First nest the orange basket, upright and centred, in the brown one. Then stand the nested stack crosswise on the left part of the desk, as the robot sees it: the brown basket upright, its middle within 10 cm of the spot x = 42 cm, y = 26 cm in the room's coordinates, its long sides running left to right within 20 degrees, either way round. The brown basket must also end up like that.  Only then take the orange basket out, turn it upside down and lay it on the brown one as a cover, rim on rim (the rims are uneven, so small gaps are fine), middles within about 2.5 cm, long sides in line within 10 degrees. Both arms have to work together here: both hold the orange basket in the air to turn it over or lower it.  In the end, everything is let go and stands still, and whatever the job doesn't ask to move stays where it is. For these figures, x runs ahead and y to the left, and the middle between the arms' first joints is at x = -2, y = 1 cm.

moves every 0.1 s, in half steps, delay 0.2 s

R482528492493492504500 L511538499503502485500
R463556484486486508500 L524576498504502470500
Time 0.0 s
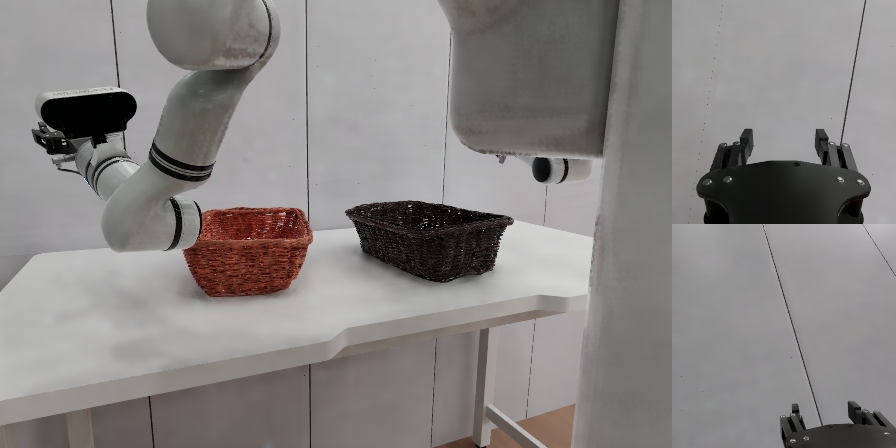C510 R581481526481466592594519527059e601469415 L398493420434469568574483565060e478475347

R450566464483482507500 L555582499513502461500
R445564446483480507500 L581572501521504456500
R462548443476480502485 L579540495506502458484
R490526453469482494485 L563508486488502458484
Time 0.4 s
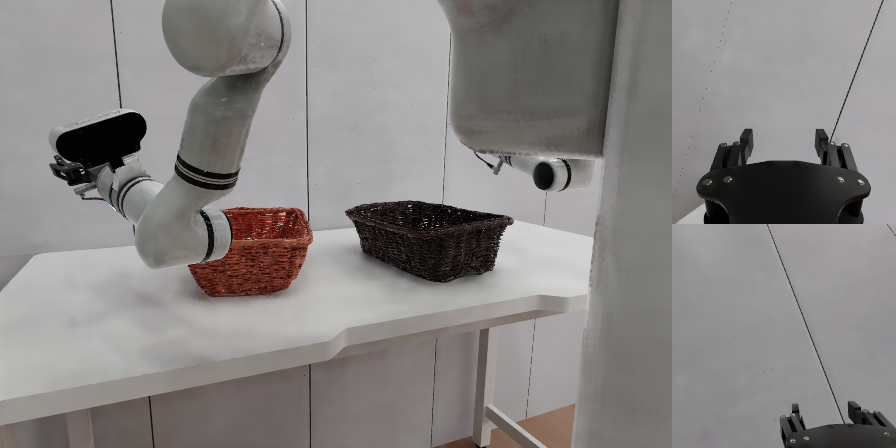C510 R573491521472473592590527535059e604469416 L405505419429479567570463561060e478474348

R518498458463480491491e649372596 L553470473482500451490e321356540
R522496453457478489500e628366573 L569460464476500440500e344346532
R516502450455478489500e597368551 L587460459473502430500e368346523
R516506459459480488500 L598458457473504426500e390350513
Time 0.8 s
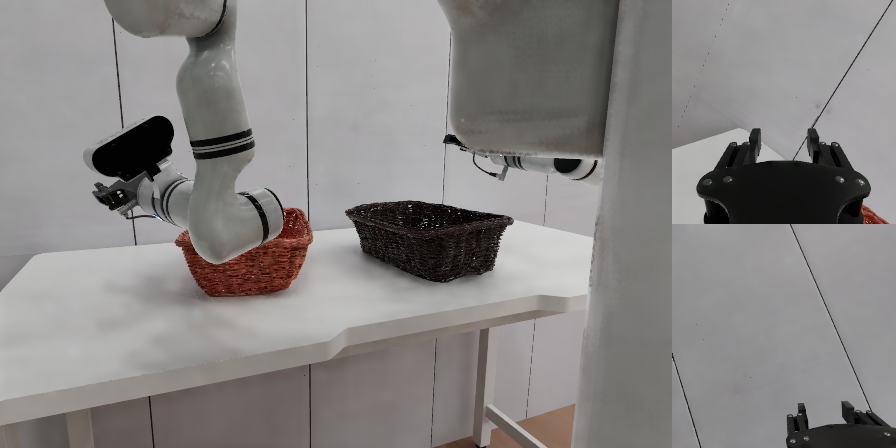C510 R567500510458496591585533541045e621456426 L417513418427498569560450562045e465465352

R509514458459478488500 L606464455477504430500e421378502
R504520454458476487500 L605472458487504439500e448412492
R502518458461476487500 L584488465496510452500
R501520461461476487500 L568504469502514458500
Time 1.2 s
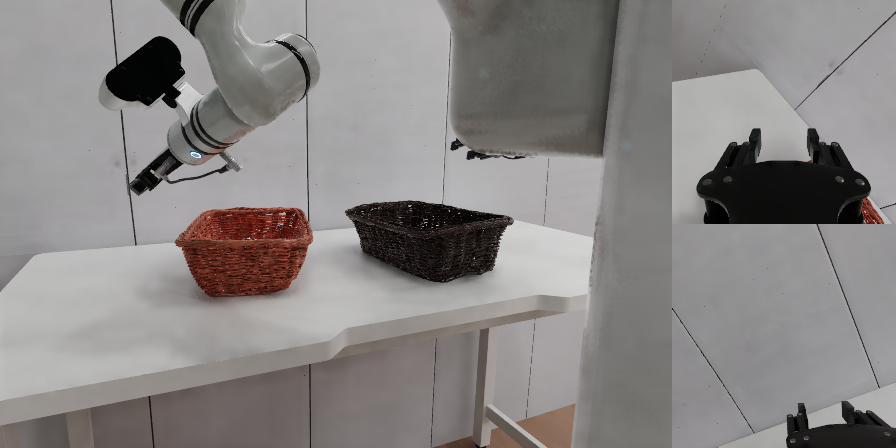C510 R568505499444528578581541542045e634433433 L434510411436537567538439569045e449445354

R502512474474482489500 L545508478497520458500
R502504487487490493500 L526506485493528458500
R500506491491494496500 L505496493482524464500
R501506493494494497500 L502494495473518467500
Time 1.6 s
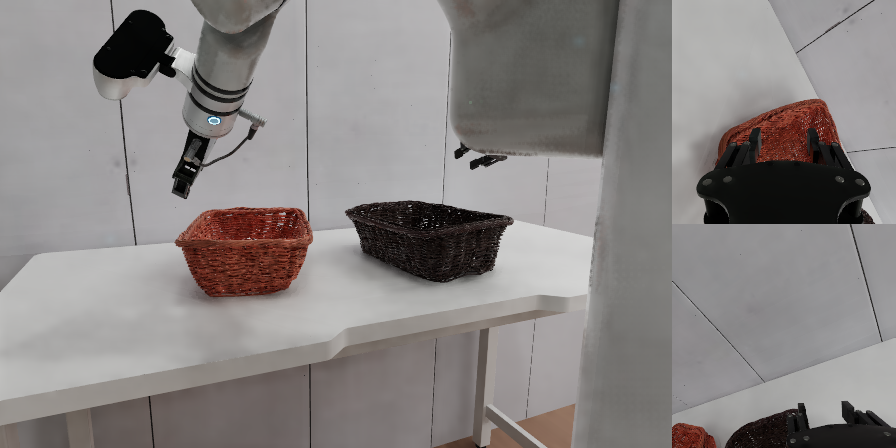C510 R567509491437549561577547543045e637418434 L448512405462557573523429567045e442430348

R500506491492494498500 L506492499467508470500
R502510487488492495500 L508496493459500475500
R501520477477486492500 L533502493463498470500
R500528468467480491500 L552508494469498465500
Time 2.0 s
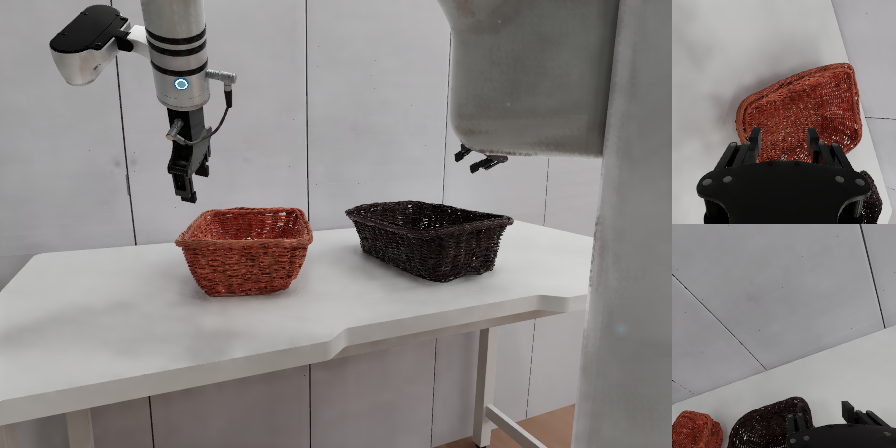C510 R567511488436554554576549542045e636415434 L451514402486579560512441580045e442402345

R500534463465474487500 L557524482479494470500
R493534463467470486500 L557530482488488479500
R481526465472472490500 L554536477492490482500
R478520469476476495500 L546532479492494482500
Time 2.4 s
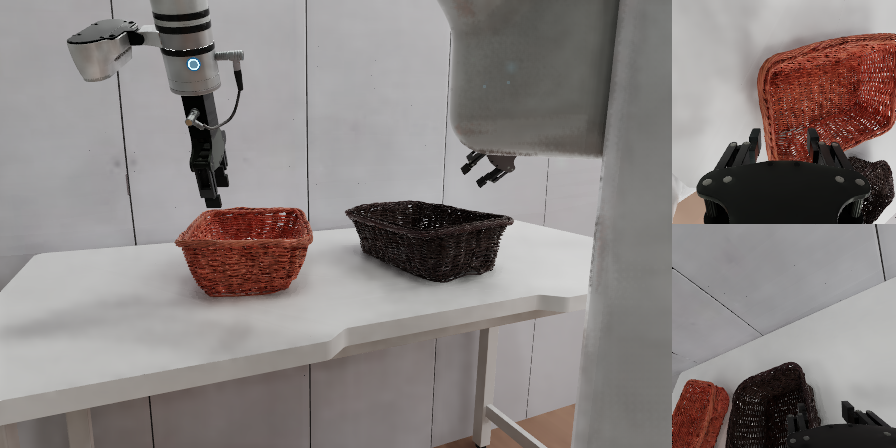C510 R569518482435570530575555535045e630411437 L461517399502590543497457590045e446392349

R484512479489484497500 L520520487494498490500
R490506490497492499500 L507508496
R495502496
R499500498
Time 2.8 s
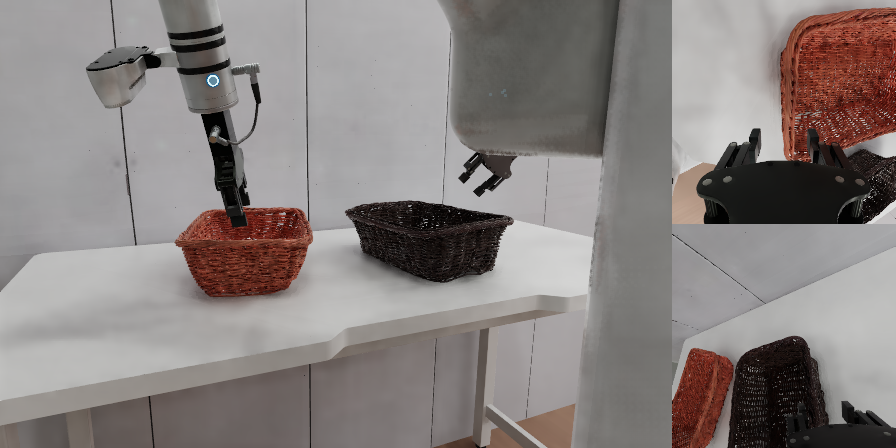C510 R567521477435575513573557537045e620413440 L468522396509591540490461592045e445396350

R501500497
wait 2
R486526499 L496522514504500500500
R470552496 L493546529507500501500
R461568487 L491566525
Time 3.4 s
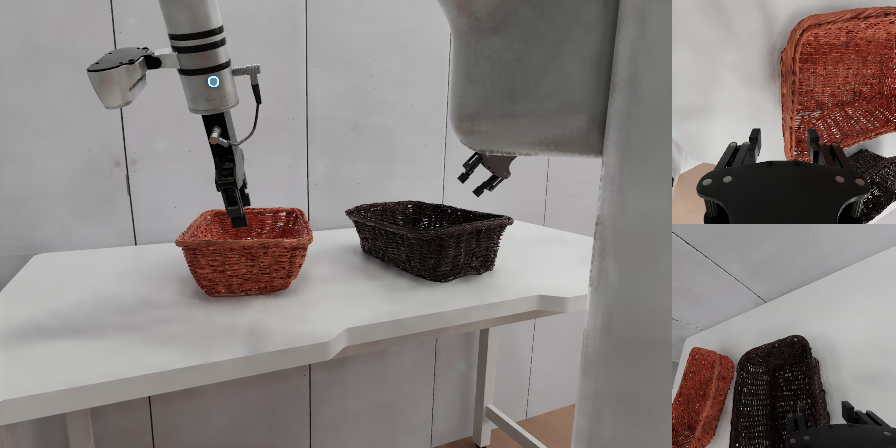C510 R566522477435575512573557537045e619414440 L468523397510591540490461591045e444398351

R461572483 L496570525502498499500
R467560482 L501558522
R473546481 L502546512
R486524492500500500460 L502524508499500498460
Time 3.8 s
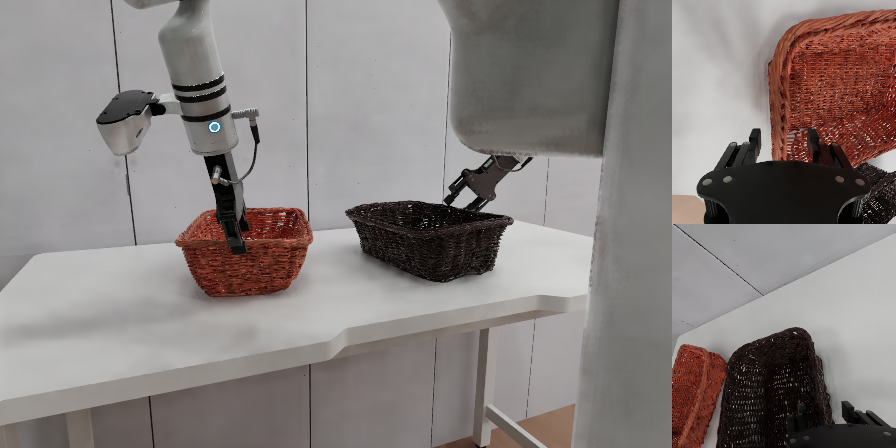C510 R559534476435575512573557538045e615424440 L466534404509590544490457590045e442410353

R495510496500500500460 L503510501499500498460
R501502502500500500470 L501502497500500500469
R503504501500500500485 L501502497498500501486
R503504501500500500485 L499500498498500501486
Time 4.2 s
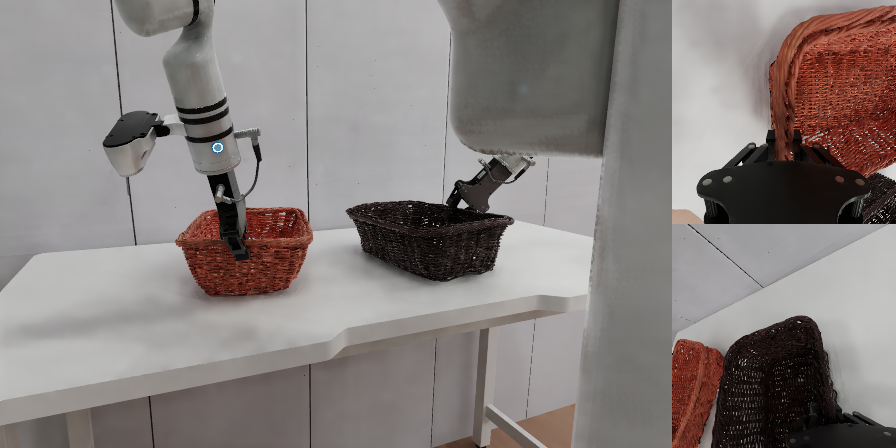C510 R556538474434575512572558538016e613428440 L466538405509590543490457590015e443415355

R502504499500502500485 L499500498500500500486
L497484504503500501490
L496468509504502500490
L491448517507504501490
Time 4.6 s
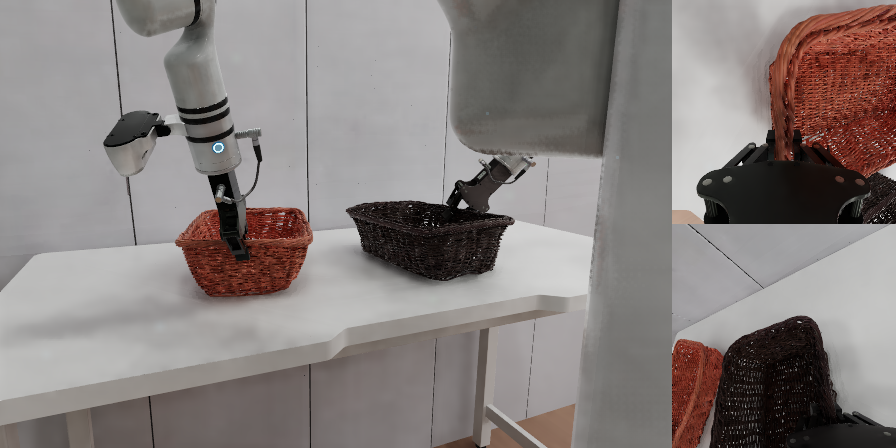C510 R556538474434574512572558538016e613429440 L466538405509590543490458590015e443414355

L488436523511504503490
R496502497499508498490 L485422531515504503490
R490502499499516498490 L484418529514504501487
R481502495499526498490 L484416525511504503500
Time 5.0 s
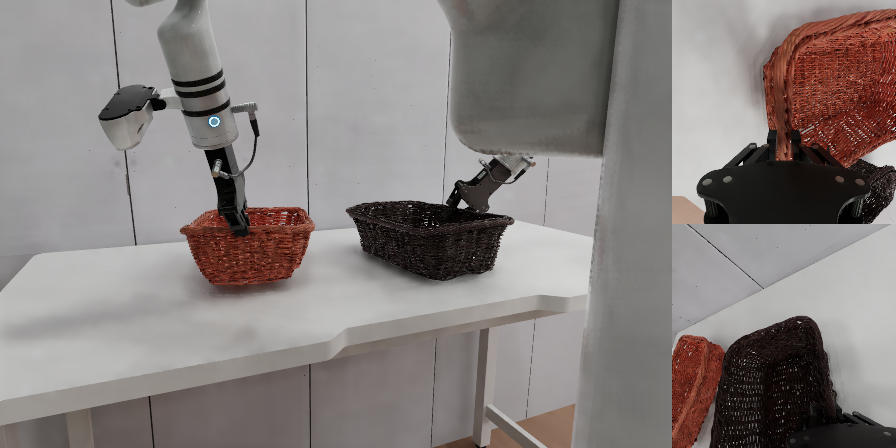C510 R556538474434574513573558538016e614428440 L466528408510587548492453588007e442407351

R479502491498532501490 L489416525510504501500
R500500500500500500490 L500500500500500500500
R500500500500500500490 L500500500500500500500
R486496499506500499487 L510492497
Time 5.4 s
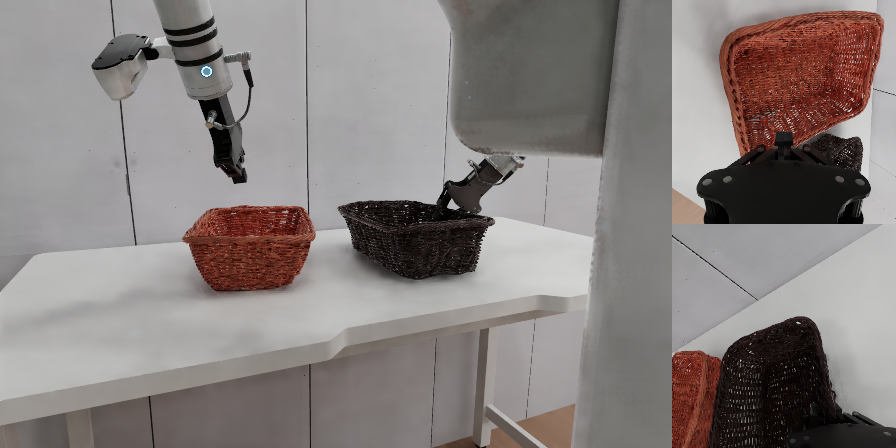C510 R552538473437574521577558528015e617426440 L464514414511583554495446584000e443398345

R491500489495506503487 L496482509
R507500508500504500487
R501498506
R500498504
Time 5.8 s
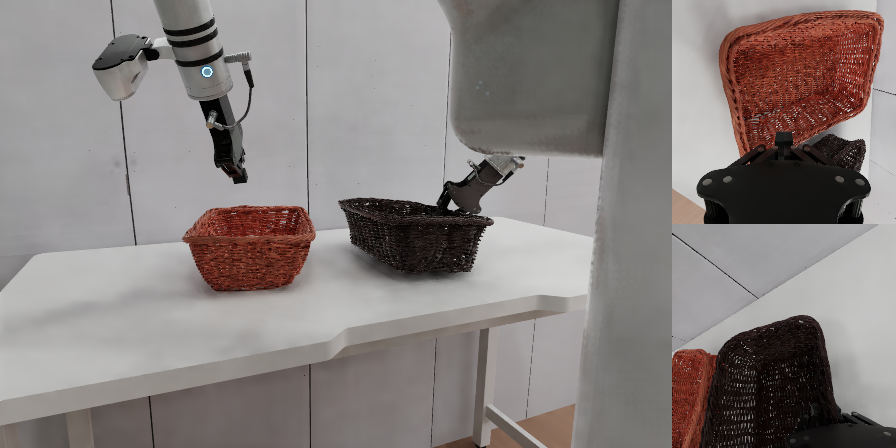C510 R551538472437574522577557529014e617427440 L464513414511583554495446584000e443398345

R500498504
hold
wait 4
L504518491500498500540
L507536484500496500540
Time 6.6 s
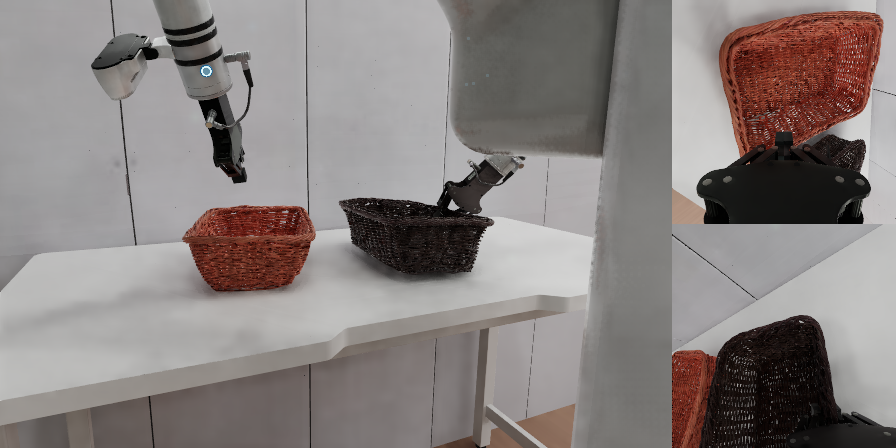C510 R551538473437574523577557529014e618427440 L464513414511583554495446584000e442398345

L515556473500494500531
L517562472500494500511
L519570476499494498500
L515572485
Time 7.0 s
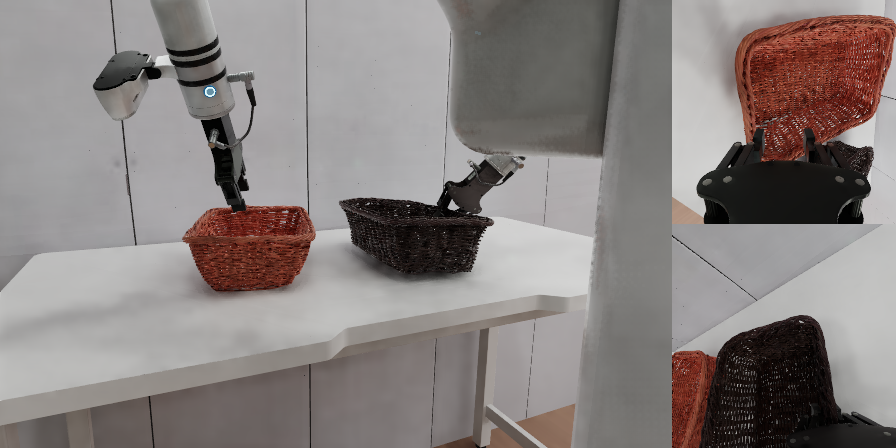C510 R551538473437574523577557529014e618427440 L465521411508583555493446584038e441405345

L508564502
L504556516
L503542521
L504534516
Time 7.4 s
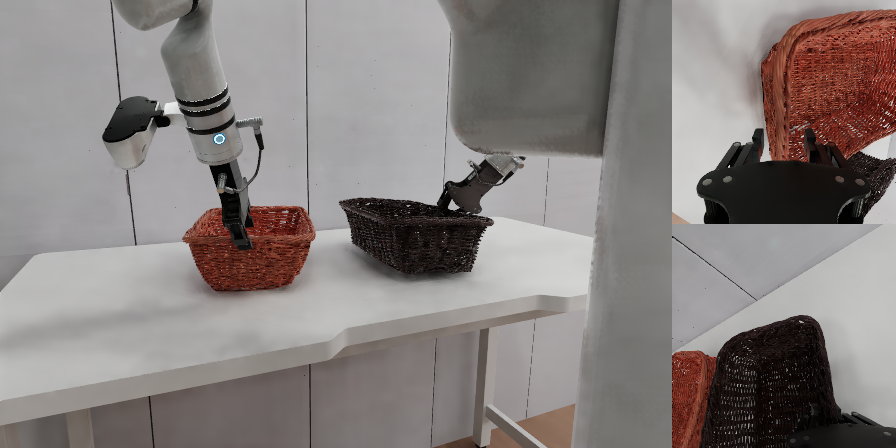C510 R551538473437574523577557528014e618427440 L466533409508583555491446584039e440417347

L503518510500498500461
L502506503500498500461
L503502501500500500474
L502500503502500499484
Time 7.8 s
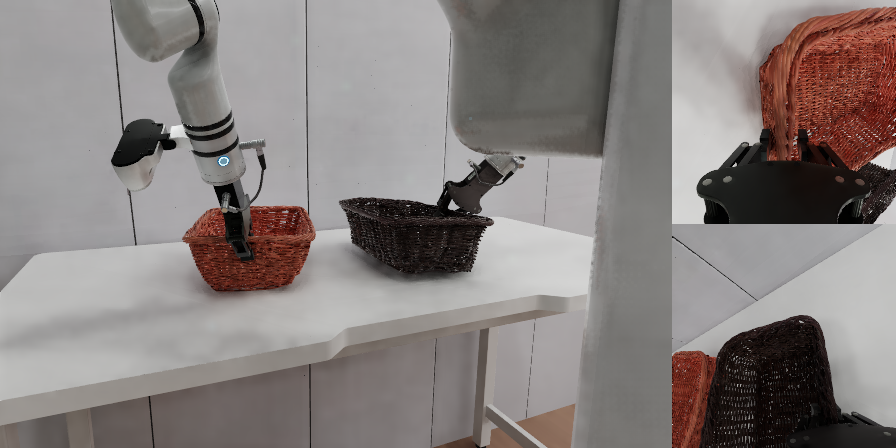C510 R551538473437574523577557528014e618427440 L466539412507583555491446584022e441423349

L502500503502500499484
L502500503500500500484
L502492503
L500486504
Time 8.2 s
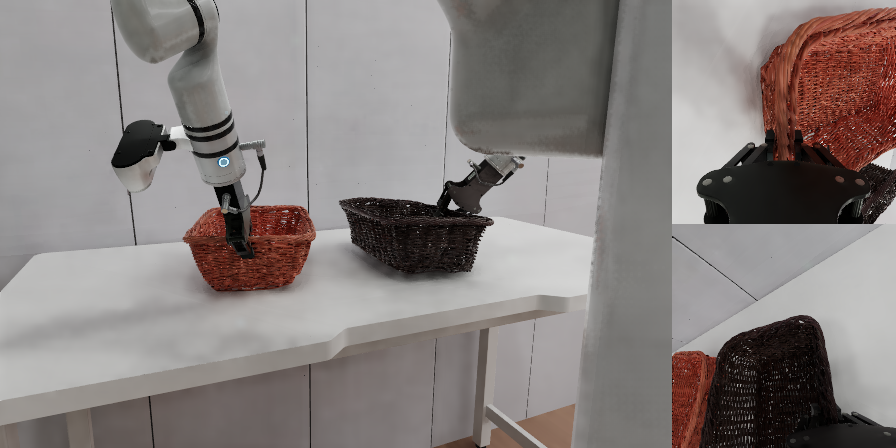C510 R551538473437574523577557528014e618427440 L467539412507583555490446583017e441423349

L498474508
L493466513
L493464513
L493464513
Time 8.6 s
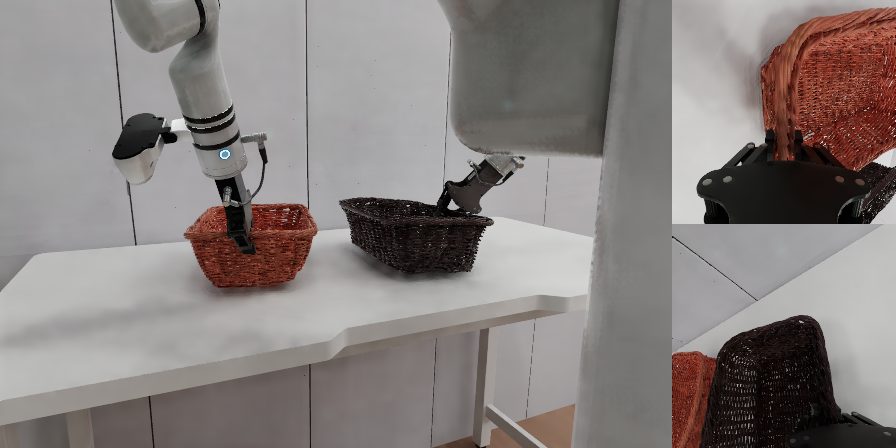C510 R551538473437574523577557528014e618427440 L467536411508584554490447584017e441420350

L494476510
L496488509
L497496506
L497496506
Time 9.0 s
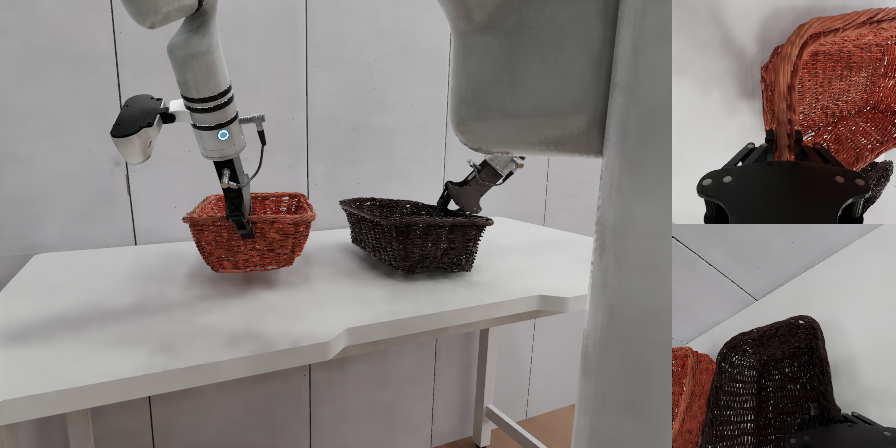C510 R551538473437574523577557528014e618427440 L467531412508584554490447584017e441415350

L495496507
L495496507
L495496507
L495496507
L495496507
L497496506
L496498505
L499498503
hold
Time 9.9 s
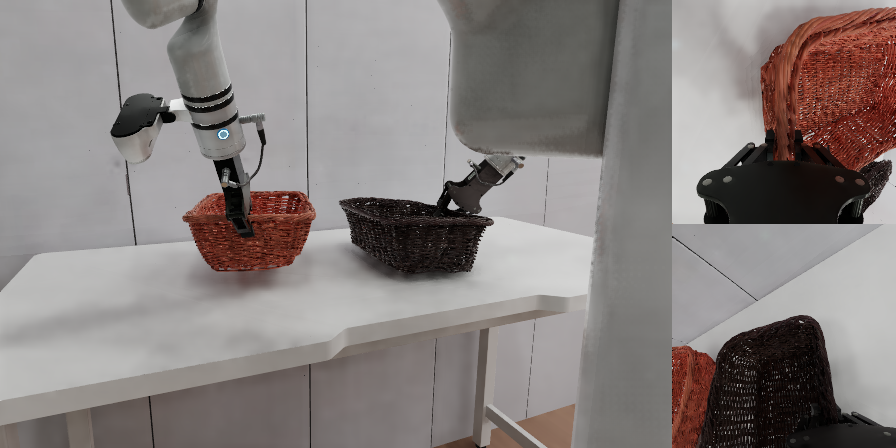C510 R551538473437574523577557528014e618427440 L466531413508583554490446584017e441415350

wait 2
L498484505
L498468508500502500490
R495500496498508501490 L493452513500504500490
R489500492498516501490 L494444515500506500490
R489502488497522499490 L493432520503506501490
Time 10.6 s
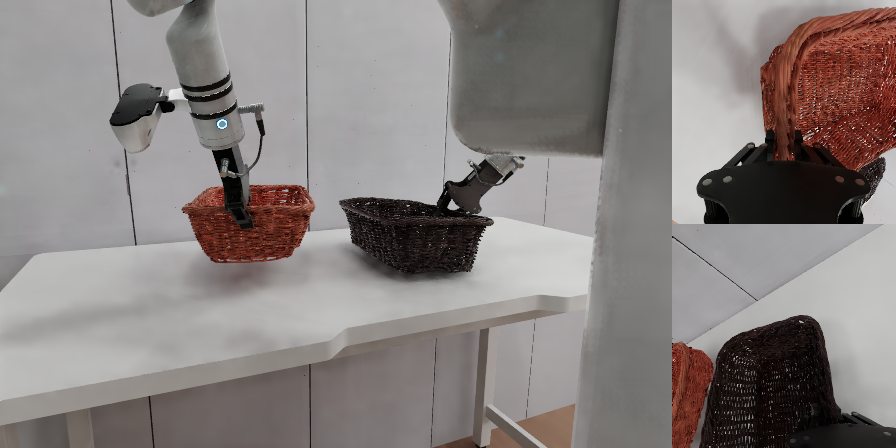C510 R551538473437574523577557528014e618427440 L466527414508583554491446584017e441411350

R502512483494522497490 L495456512
R495512475490530499490e441482512 L496450514500504500490
R469504469494536501490 L516444516
R451498461497540502490 L527434533503506501490
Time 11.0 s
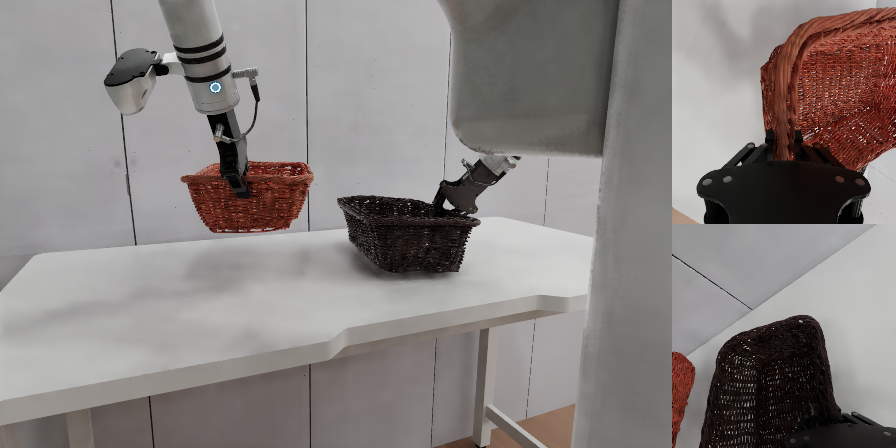C510 R549538472441574532581556518014e619428439 L465516416510583555494446584017e443400349

R446500452497536502490 L542454530503508501490
R452502451497532502490 L545472523500506500490
R462502457498524501490 L541488516
R467502461497518499490 L536494515500504500490
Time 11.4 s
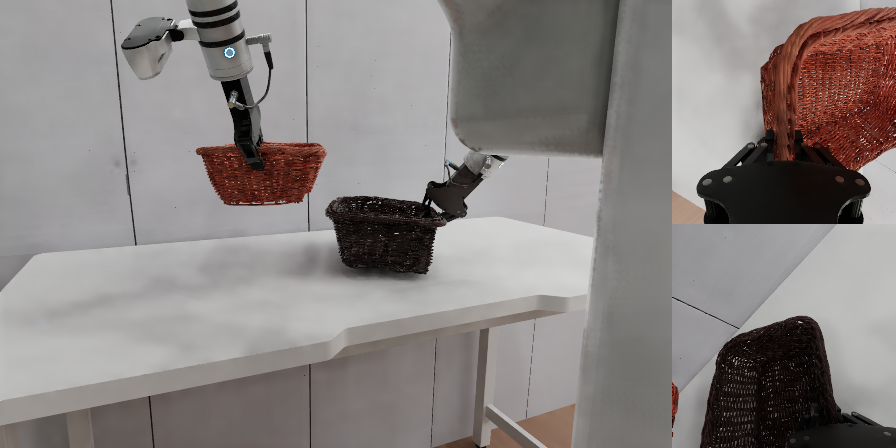C510 R542538466452575546581558492014e599426440 L471506421512583554497446584017e448391352

R479502475499508498519 L520500507
R488502486500500500519 L507502501
R499504494500498500515
R501508490
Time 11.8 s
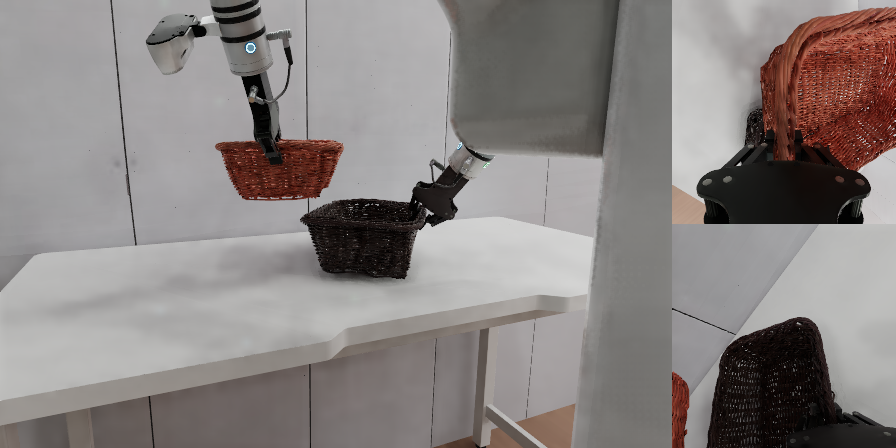C510 R537537461457574551579558482023e589428437 L476505423513583554499446584017e451389357

R501508490
R501508490
R501508490
R501508490
R501508490
R500506491
R500504496
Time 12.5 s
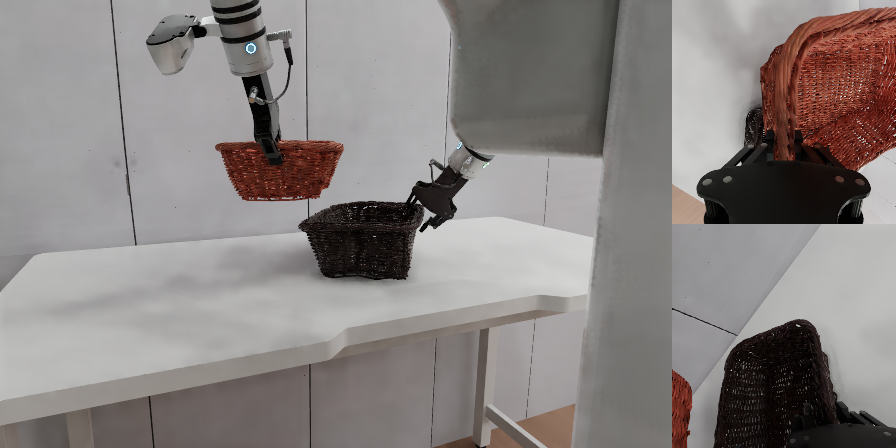C510 R537537461457574552579558482031e588428437 L476505423513583554499446584017e451389357

hold
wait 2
R516474491499500498509 L520500507500504500490
R529448486500500500509 L542500513500510500490
R540422498503500501506 L565500519500516500490
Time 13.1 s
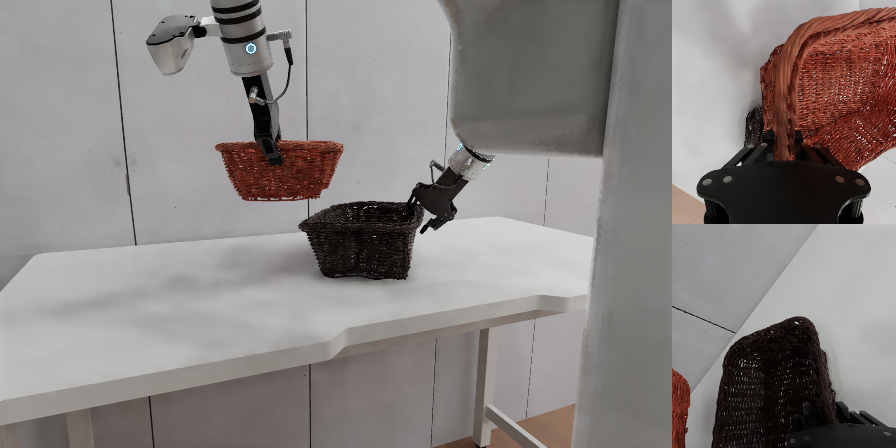C510 R537537459457575550580558482033e589427437 L477505423513583554499446584017e451389358

R547412502 L575502520501518502490
R546412504 L589502519503520501490
R545416507 L598500516502522499490
R538428506 L595518507500520500490
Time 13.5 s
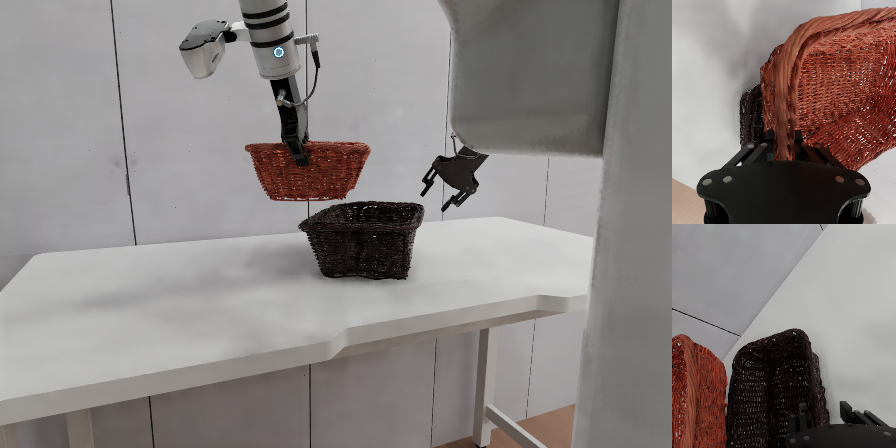C510 R547522456457576550580557482040e596414439 L491506427518583553508445583017e457390367

R532440508 L589534499501518502490
R516464507 L556556494500512500490
R504486507 L528568496499508498490
R498496501 L503566498
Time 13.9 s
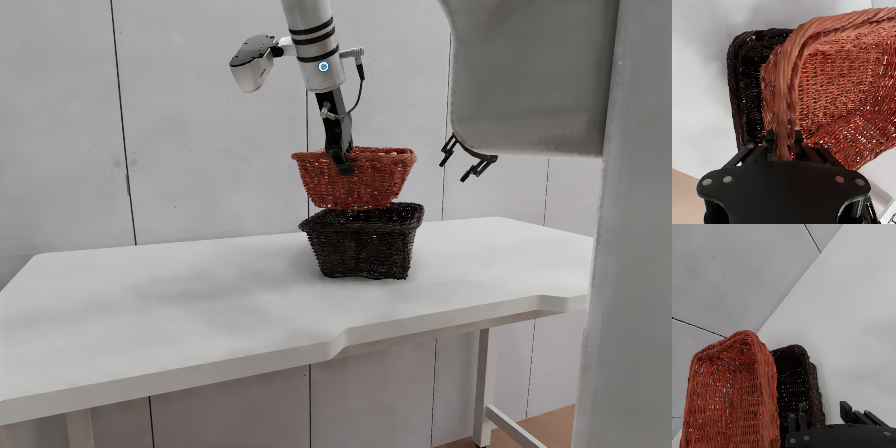C510 R553511456457575551580558482040e602404439 L507512428525583550518445581017e462396376

L503556496
L506540499
L504532500
R489496501497494499500 L488514500501506502490
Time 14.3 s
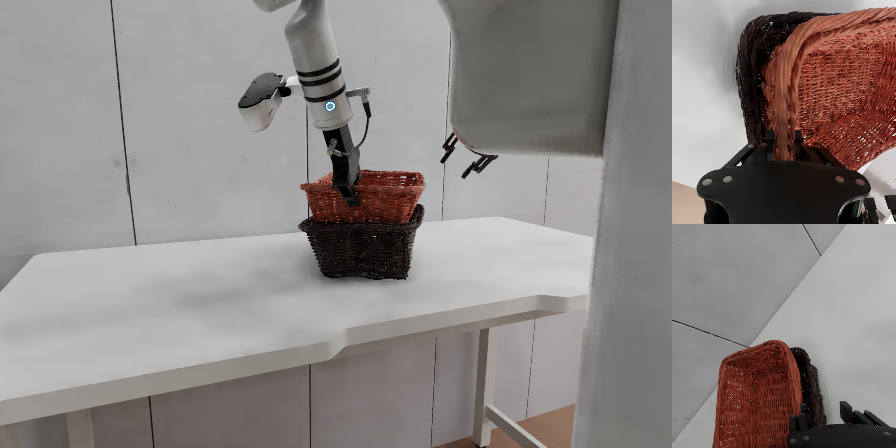C510 R553510456457575551580558483040e603403439 L507523428525583550518446582017e461407379

R480492502497488499500 L475504496502510503490
R467486507497480499500 L453502489501514506490
R459488504495474498500 L440502487501516506490
R447486504495470498500 L420502483502518508490
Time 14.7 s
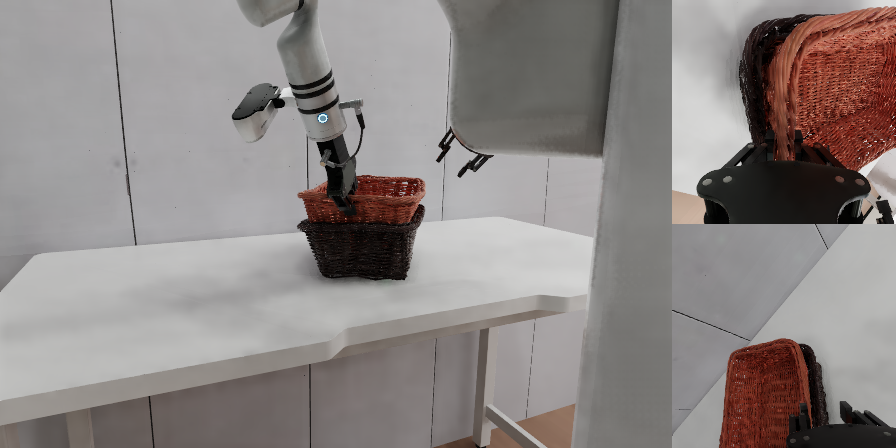C510 R550510456454576546581557487040e604400438 L505525427526583549524445580017e458410376

R439486502496466497500 L406502479503522510490
R434488500496462497500 L400502476504522511490
R434492500495460498500 L398504472503520510490
R437498498494462497500 L400506468503520510490
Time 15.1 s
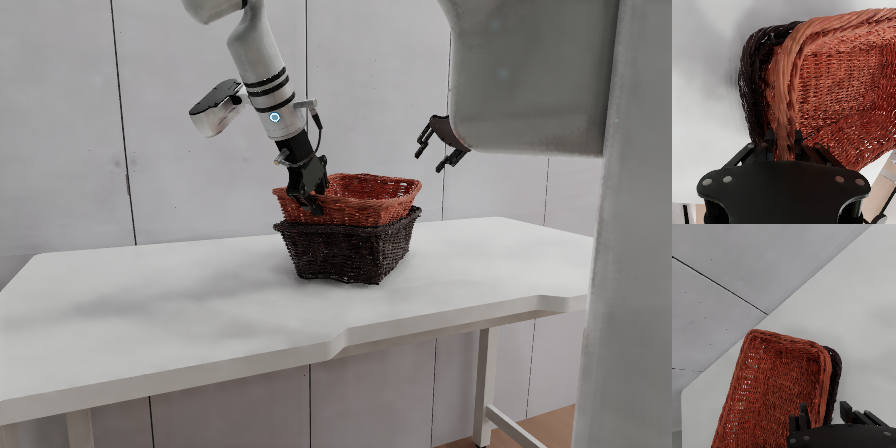C510 R539508456447579532583555504040e605394436 L491525425530583547540444573017e448411364

R443506495494464497500 L400508464503518510490
R441512489491462496500 L403508460502516508490
R444516490490462494500 L405510457501516506490
R448520488491464496500 L411510455496518500490
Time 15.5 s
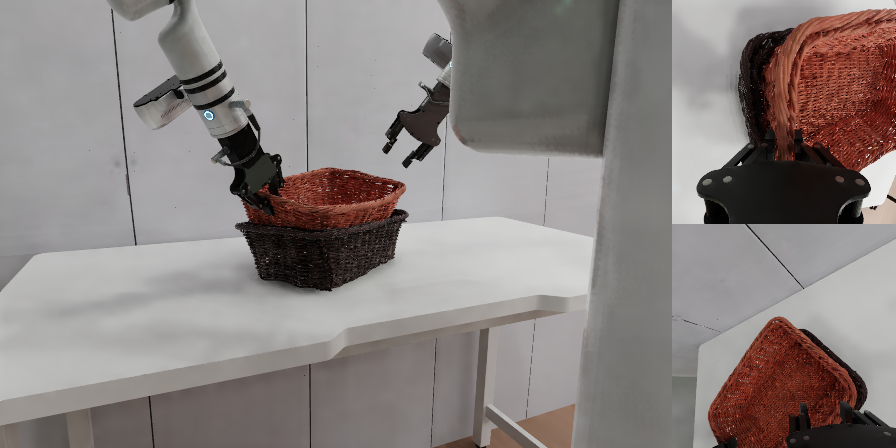C510 R524506456441580513580555525040e605398437 L473524421532583546556444561017e440417347

R448522485491464496500 L418510456492522493490
R456522483490470494500 L436508462491520491490
R461520483491474496500 L450506468491516491490
R467516482494478497500 L468502479494512494490
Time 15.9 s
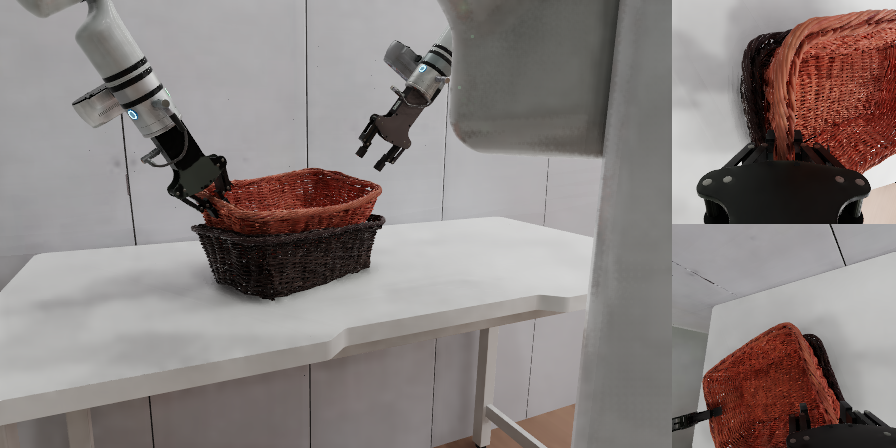C510 R513508456442581494572554543040e599410440 L454525414538583540566445552016e439424341

R473514485495484498500 L479502487495508496490
R485508485497492499500 L494496494498506497519
R494504490 L504492500499502498519
R498500497 L509494500499502498516
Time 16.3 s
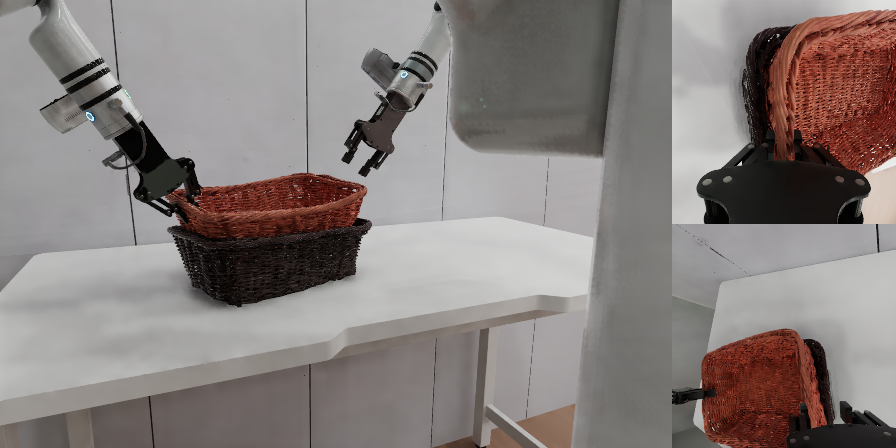C510 R507511454445582484567555551040e590419438 L447525410543584533568446549017e441430347

L503496498
L503500496
L507502496
L509502495
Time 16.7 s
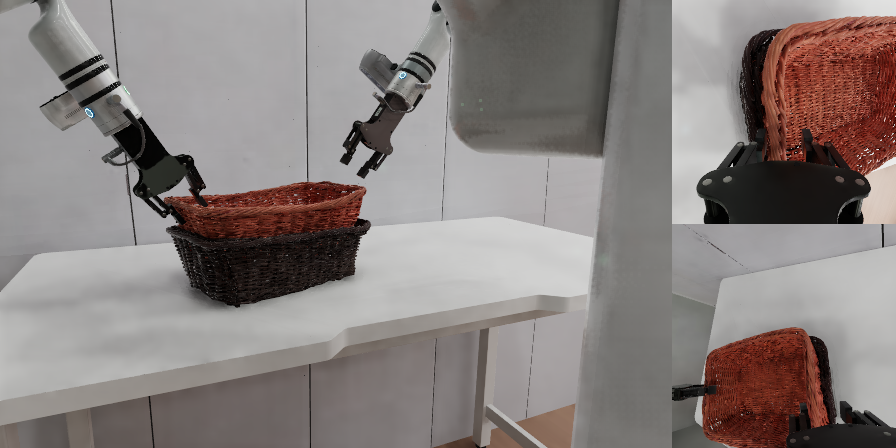C510 R507511453446582483566555551040e590419438 L446524410543584533568445549034e441430347

L507500496
L507500496
L507500496
L506502494
L506502494
L506500494
L508500493
L508500493
L504500495
L502502495
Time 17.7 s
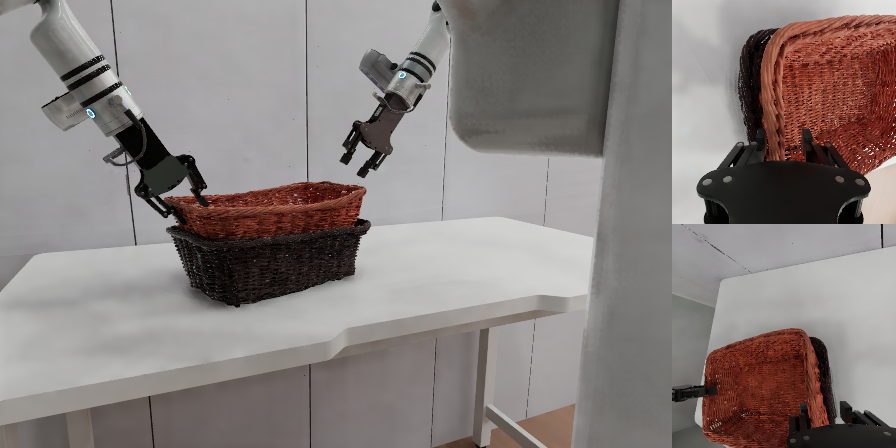C510 R506511453446582483567555551040e590419438 L447524411544584533568445548034e441430348

L503502494
L506502494
L506500494
R484516500502500499500 L505500493501496497500
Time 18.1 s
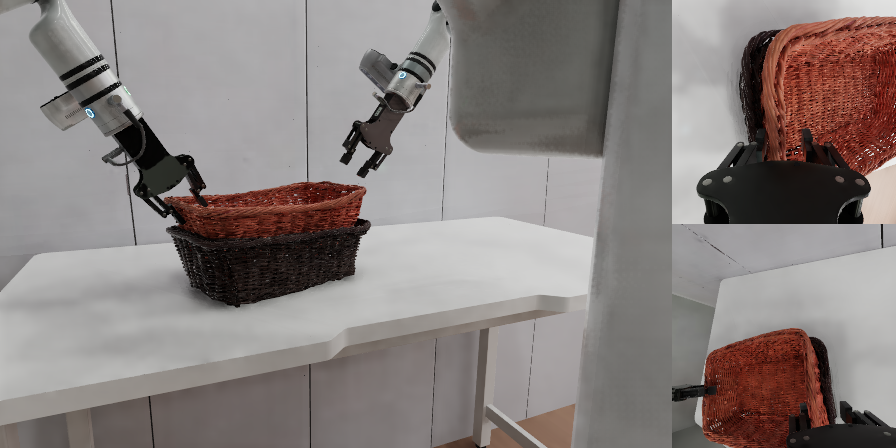C510 R506511453446582483567555551040e588420438 L447524411543584533568445549034e441430347

R467532498504500500500 L502500492503490496500
R462546485504500500500 L500502488501490497500
R466550480504500500500 L504506491501492497500
R476544481 L506504494
R483536482 L505504493
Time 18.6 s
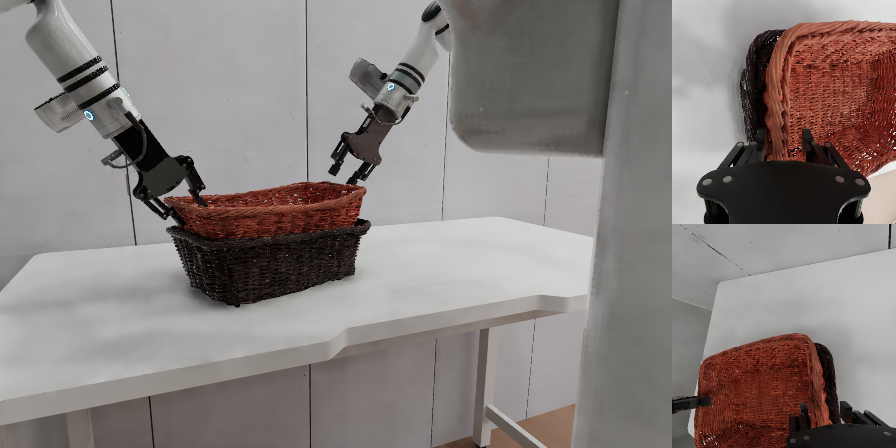C510 R500517453445582486567553552040e584424436 L447525410542583537565444551034e440429344

R494522490499498498460 L504502495499502498466
R499510494499498498460 L504500495499502498466
R501504497500500500474 L508500498499500498479
R501502497500500500484 L508498498499500498484
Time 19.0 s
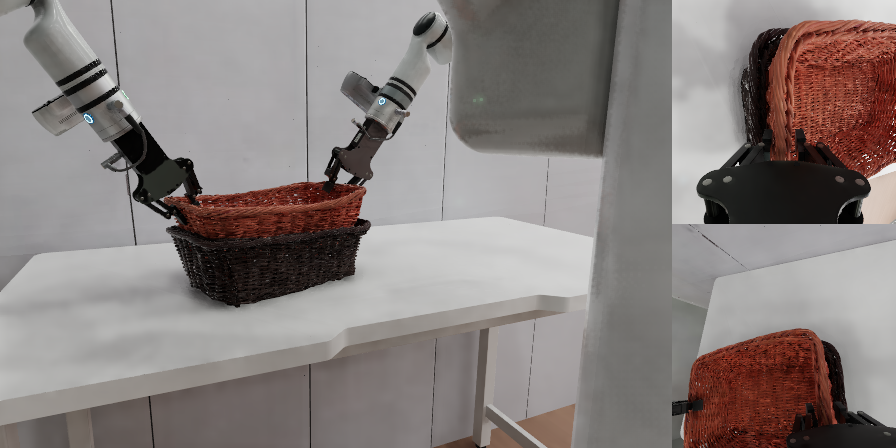C510 R497522451445583487567553552022e580429434 L447526410542583538564444552019e440429343

R501502497500498500484 L508498498499502498484
R501502497500498500484 L508498498501502497484
R503480496 L510476497
R504460495 L510454497500500500490
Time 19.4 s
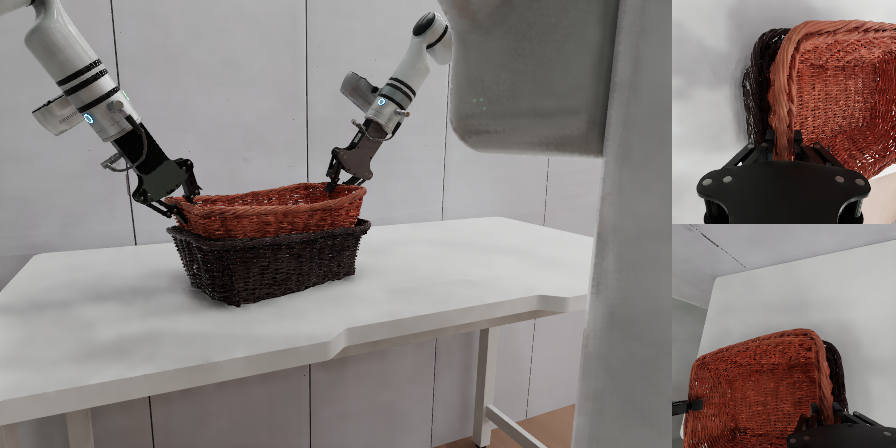C510 R497523451445583487567553552017e581428434 L447526410542583537564444552016e440428342

R506434490499500503490 L512426489
R508418482 L515410482501500502490
R511414475500500504490 L520406475
R514416472501498506490 L523410471501500502490
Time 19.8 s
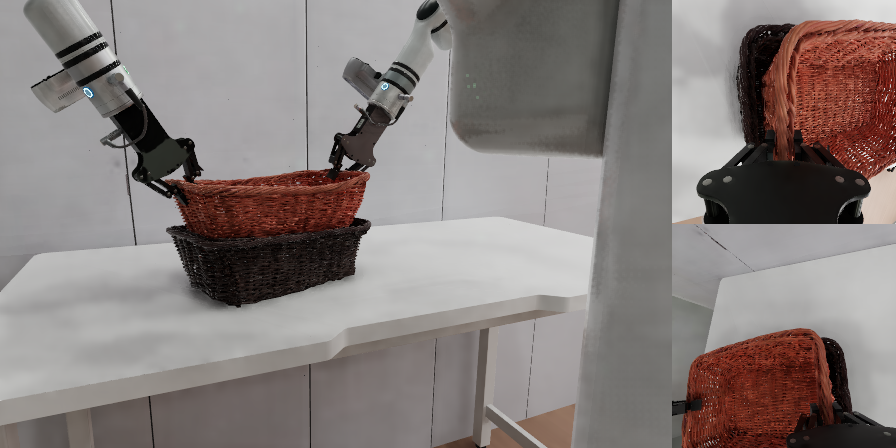C510 R499514449445583486567553552017e584420436 L448516407541584537565445553016e438420338

R508448482 L518444483
R499478498 L508476498
R497494499 L507494501
R496496497 L507496501
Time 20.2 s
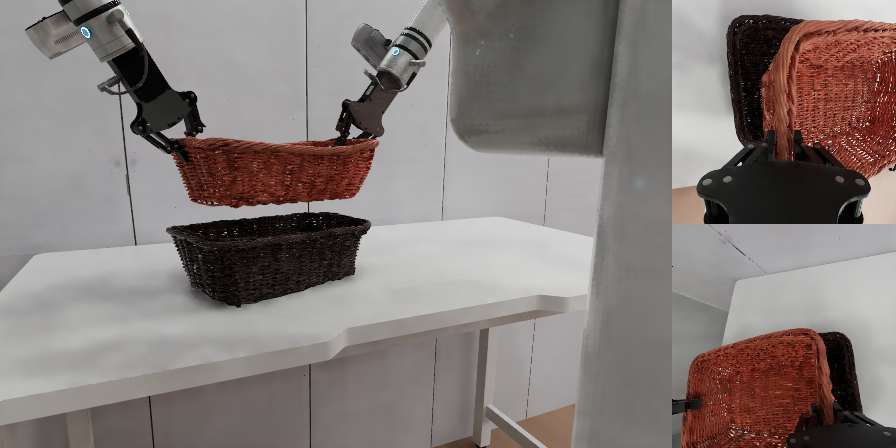C510 R501502444444582486566554553017e590408438 L451503403539584537566446553016e439407331

R496496497 L507496501
R496496497 L507496501
R496496497 L507496501
R496496497 L507496501
R496496497 L507496501
R498496497 L507496501
R498498497 L507496501
L505498502
L505498502
L505498502
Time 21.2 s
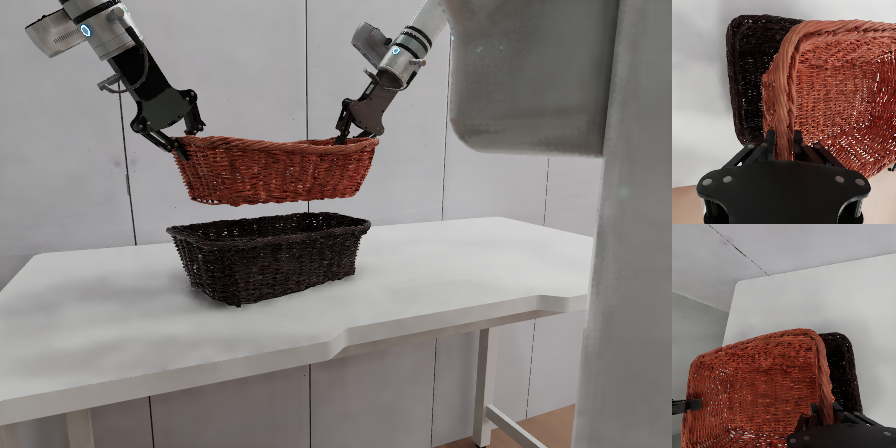C510 R501502444444581486565554553017e591407438 L451503403539584537566446553017e439406330

L505498502
L505498502
L505498502
L504498500
L503498501
L504500503
L504500503
L504500503
R494496497506500506490 L497496499507502505505
R488492495514500513490 L492492498515502510500
R485486497521500518490 L489488497512508509500
R483484498525500520490 L487486498509512509500
R480482502529500523490 L486486499508516510500
R478480501532500525490 L485486494506516510500
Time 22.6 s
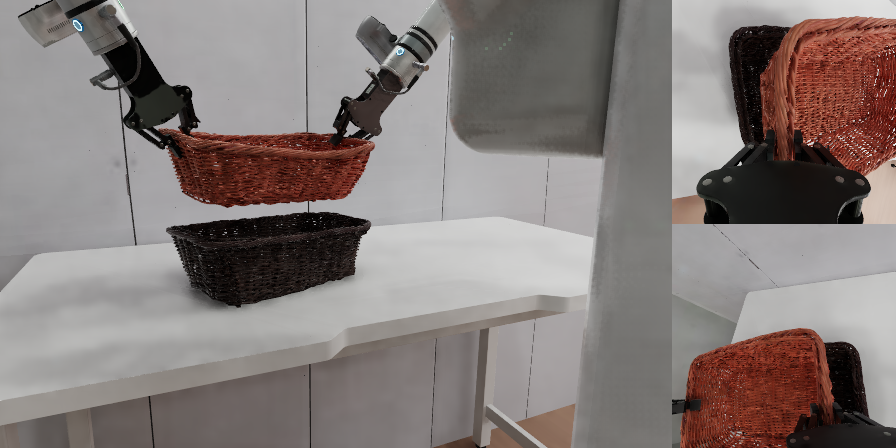C510 R499501443436577495560554559017e593405438 L448501402536584542571447546017e439404327

R478480501533500527490 L485488494507516512500
R476478497533498527490 L484490493505518513500
R476482495532498525490 L485494490502518515500
R476484495531498526490 L483494491503516517500
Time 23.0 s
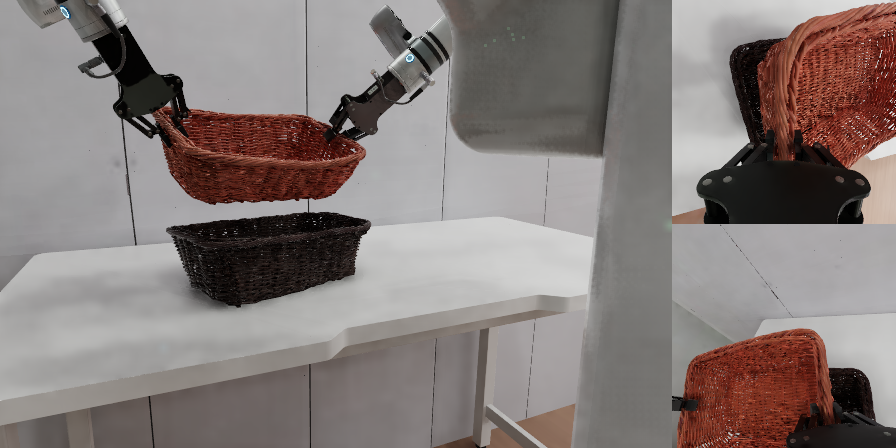C510 R496499444424564511552550569017e592404437 L445498402534584543579450535017e440403325

R478488494531498526490 L484494495503516519500
R483494491530498525490 L485496494503514517500
R486498487530496525490 L485498494502514520500
R484498488530496525490 L485500497502514520500
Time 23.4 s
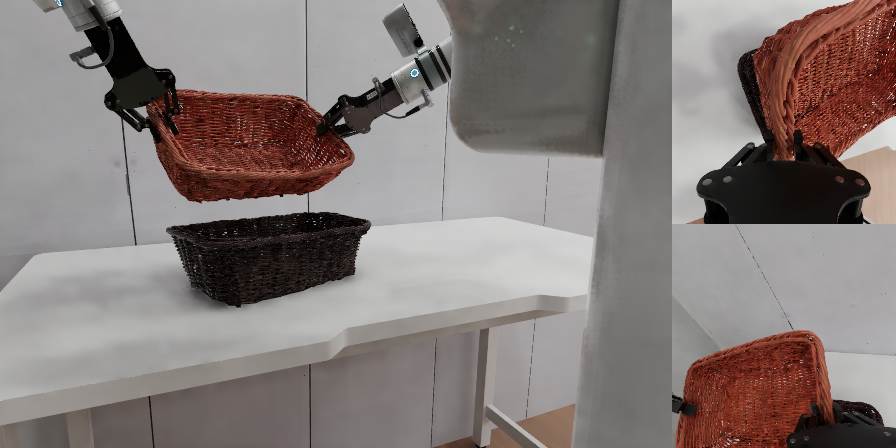C510 R492496445414545524544541580016e587412437 L443497401529586541587458526017e440400325

R486500487530496525490 L485502497501514522500
R487500484531496526490 L486502496501512522500
R490502485531496526490 L488502495501512522500
R490502483530494525490 L486504496499510523500
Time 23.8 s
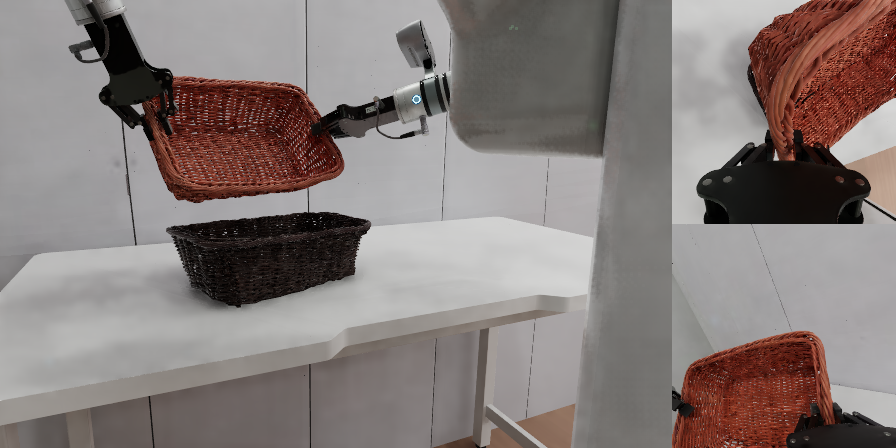C510 R490495445408524532538529588016e586429436 L441496401521589540594470518017e441397324

R493504483530494525507 L488506500512508525490
R494506485530496525500 L487506505524506528490
R496512480530494520500 L489512497526502527490
R496512480528492517500 L491512496527502528490
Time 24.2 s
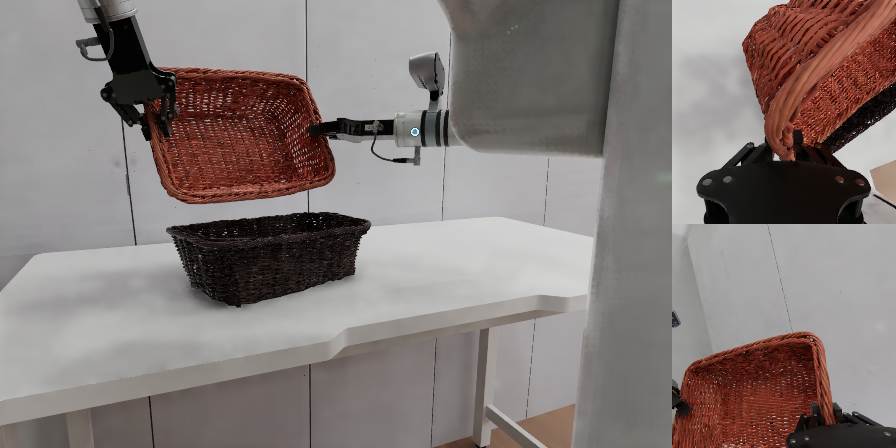C510 R489495446406499535534516593016e585447429 L440497402510588546598483512018e443393322

R495514482524492503500 L492512498530504529490
R494514485519492489500 L494510501530504529490
R498516492518494483500 L497514504529504527490
R503512501520496482500 L502508515532506528490
